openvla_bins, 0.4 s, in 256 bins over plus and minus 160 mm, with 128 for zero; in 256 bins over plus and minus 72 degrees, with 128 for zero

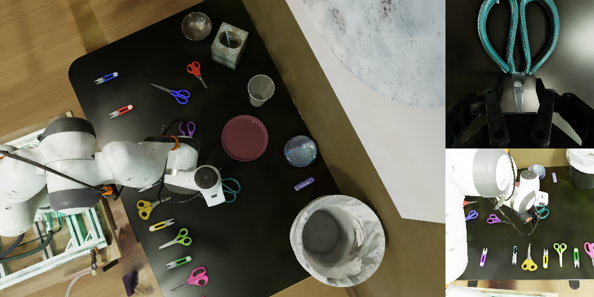R -45 132 1395, 1 13 99, -44 89 -11, 54. Camera 1414, -1 -13 -99

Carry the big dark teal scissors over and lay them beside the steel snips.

128 129 131 127 128 127 27
